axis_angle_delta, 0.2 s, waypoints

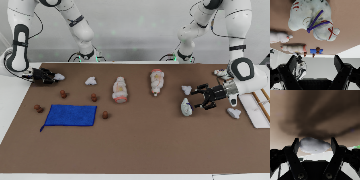R 286 -597 14, -35 63 -69, -87 -48 0, 70. L 567 312 144, 0 -84 -54, 100 1 -2, 82. Camera 1036 -40 875, -59 2 -80, 1 100 2

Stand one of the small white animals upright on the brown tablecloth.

right position: -0.1 0.3 0.3; rotation: -0.38 -0.92 -0.07 1.0; gripper: 3.0
left position: -4.0 0.6 -0.7; rotation: 0.72 -0.66 -0.19 15.2; gripper: 8.1
